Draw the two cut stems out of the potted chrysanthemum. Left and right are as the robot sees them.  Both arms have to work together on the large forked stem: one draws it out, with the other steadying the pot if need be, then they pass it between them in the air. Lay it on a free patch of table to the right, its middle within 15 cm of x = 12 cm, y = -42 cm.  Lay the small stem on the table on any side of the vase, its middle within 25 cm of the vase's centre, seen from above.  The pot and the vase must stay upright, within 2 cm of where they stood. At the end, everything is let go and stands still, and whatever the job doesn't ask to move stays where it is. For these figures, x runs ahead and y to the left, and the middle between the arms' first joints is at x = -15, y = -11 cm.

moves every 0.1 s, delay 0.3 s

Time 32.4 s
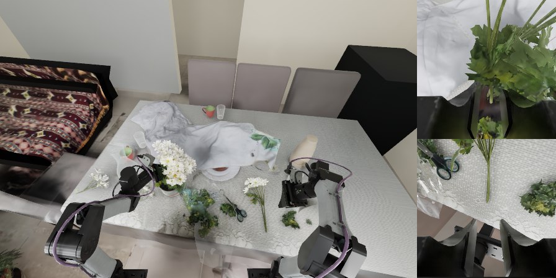C547 R580685324464590524593535510031 L446684374558508581581488443023

R500493500
R500496499
R500498499
hold
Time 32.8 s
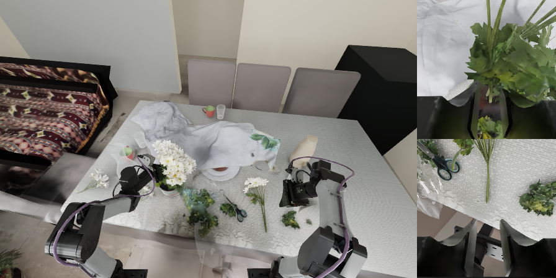C547 R581684324464590526593534510031 L447684373558508581581487443023

hold
hold
L500499500501500500477
L500499500501500500477
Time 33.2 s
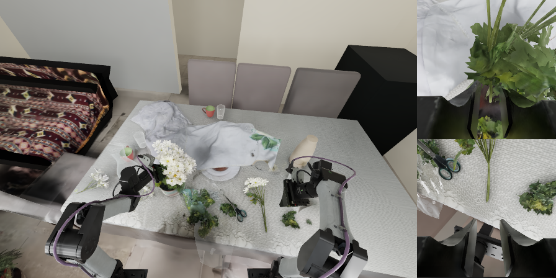C547 R581683324465590527594534511031 L447684373558508581581487443023

L500499500501500500490
hold
hold
hold
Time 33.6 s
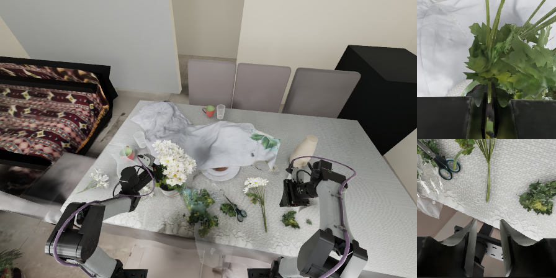C547 R581683324465590527594534511031 L447684373559508581581487443004

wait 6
L499496501
L498492501
L498488501502499500497
L498483501503499499497
L498478502504499499497
L498473502505499498497
L498466503506499497497
L498460503507499497497
L498454503508499496497
L498450504509499495497
L498451503509499496497
L498455503509499496497
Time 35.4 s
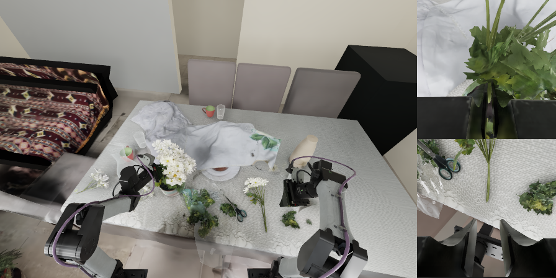C547 R581683324465590527594534511031 L447683374558508581581486443004

L498466502507499497497
L498472501505500497497
L498473501505500497497
L499473501505500497497
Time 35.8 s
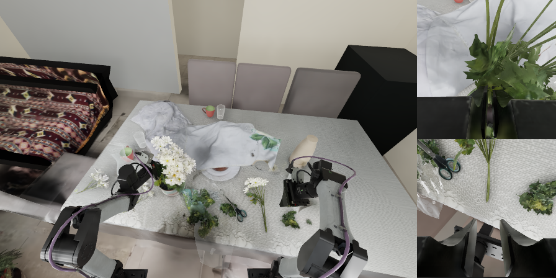C547 R581683324465590527594534511031 L447677374558504581581488443004

L498477500504500497497
L499489499
L500502498
L501507499497500500497
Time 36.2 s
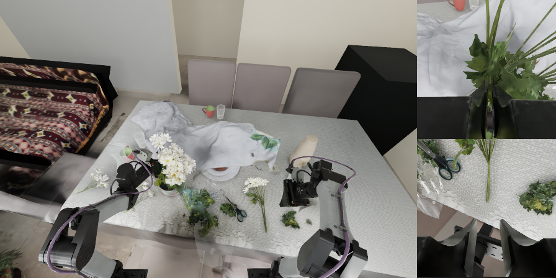C547 R581683324465590527594534511031 L447671375558500582581489442004

L501507499
L501507499
L501507499
L501507499
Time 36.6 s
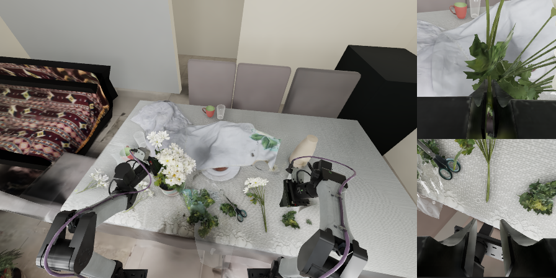C547 R581683324465590527594534511031 L446668375557497582581489443004

L501507499
L501506499
L500505499
L500504499
L500503499
L500503500
L499502500
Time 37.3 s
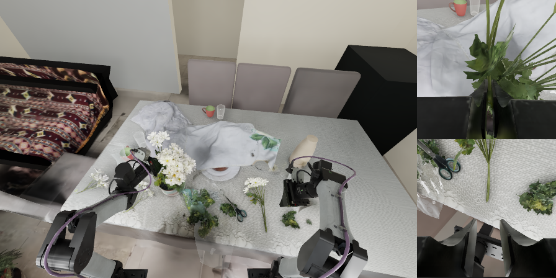C547 R581683324465590527594534511031 L446669375557499582581488443004

L499502500
L500502499
L500502499
L500502499
L494498493
L488494487
L480488477499500501497
L474482471498500502497
L473485466495501504497
L475493464491502506497
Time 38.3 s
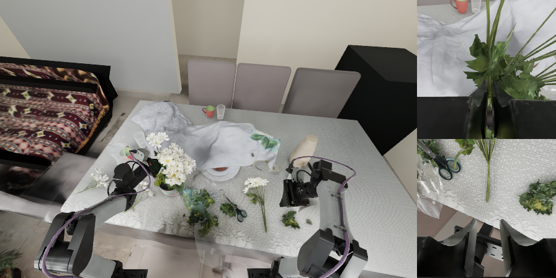C547 R581683324465590527594534511031 L444670373556500583582487445004

L481506468488503506497
L480515469485504508497
L477519470483505510497
L477514472484505510497
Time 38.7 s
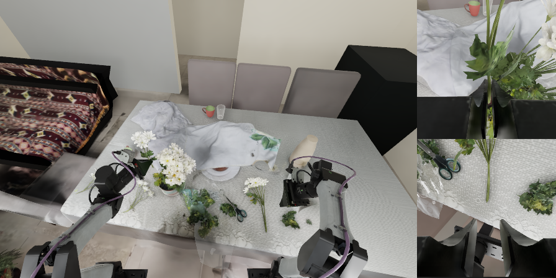C547 R581683324465590527594534511031 L432661365551502586586490449004

L476507473486508510497
L476505473487511511497
L476507473487512510497
L477509472486514510497
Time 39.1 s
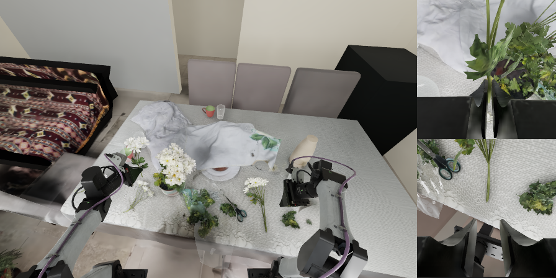C547 R581683324465590527594534511031 L422666358548520586588491453004

L477514471484515509497
L478516473484514508497
L479518471483514507497
L479516469484515507497
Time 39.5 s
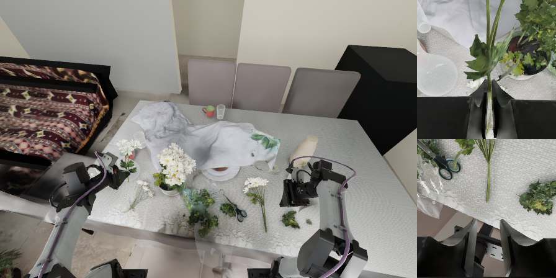C547 R581683324465590527594534511031 L410666352547535581587497451004

L480513471485514506497
L479514471486514506497
L478515472485515506497
L479515475486513506497
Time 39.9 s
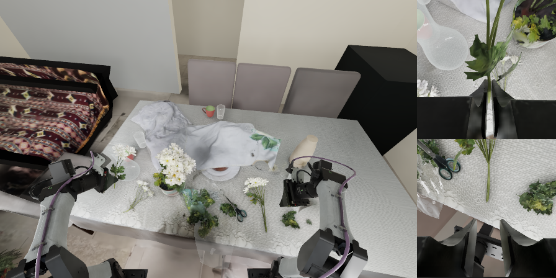C547 R581683324465590527594534511031 L396670346546555570583501444004

L476518479486514507497
L475521480486515508497
L478519484487514506497
L476521485487514506497
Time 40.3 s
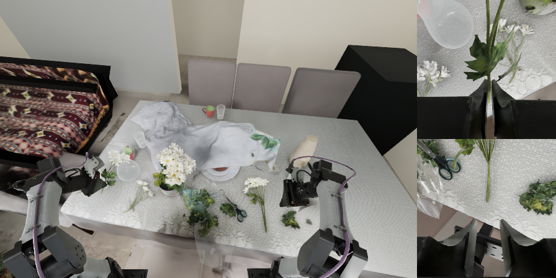C547 R581683324465590527594534511031 L387674342546566560578503437004

L474522485487515506497
L476519487488514505497
L475522486488514506497
L474523486487515506497
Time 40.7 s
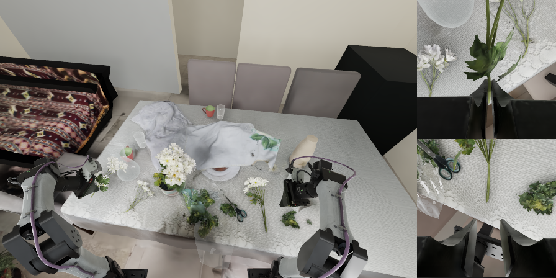C547 R581683324465590527594534511031 L375681340543578545568505426004

L477520487488513505497
L476524488487513505497
L476527487486513505497
L480525488487512504497
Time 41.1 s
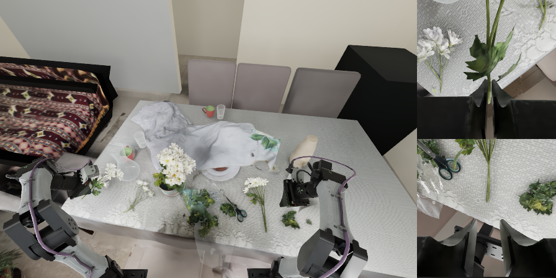C547 R581683324465590527594534511031 L365687340538586535558507419004

L484531491488511504497
L487536493489510504497
L488537498491509504497
L491541501492508503497
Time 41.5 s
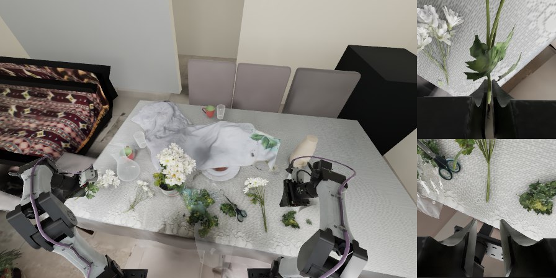C547 R581683324465590527594534511031 L356694339532592522548505412004

L495541501493507502497
L500539501493506500497
L503534501494505499497
L505531500495504498497
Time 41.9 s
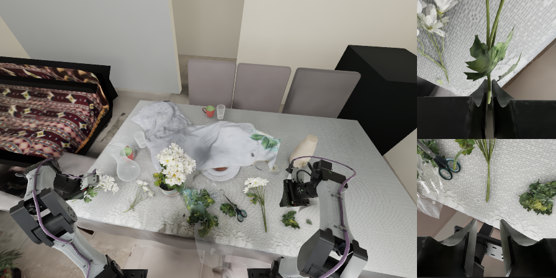C547 R581683324465590527594534511031 L350704340524596515541503409004

L507528497495503497497
L508526496495503497497
L509524496495503496497
L510524496494503496497
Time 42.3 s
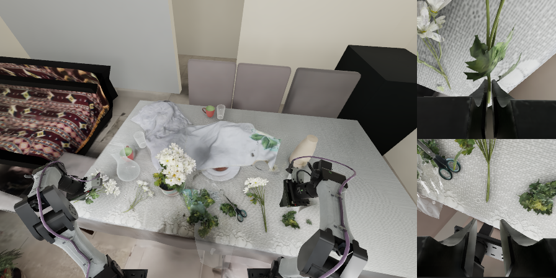C547 R581683324465590527594534511031 L348709341521597513538504408004

L511522495494502495497
L511522494494502494497
L512522493495501494497
L512521493495501494497
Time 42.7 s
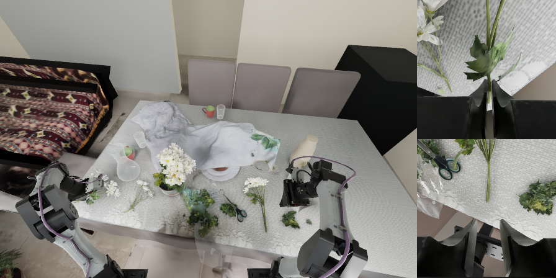C547 R581683324465590527594534511031 L347712342519597512537505407004

L513519492495501493497
L512515493495501494497
L512515493495501494497
L513515492494501493497
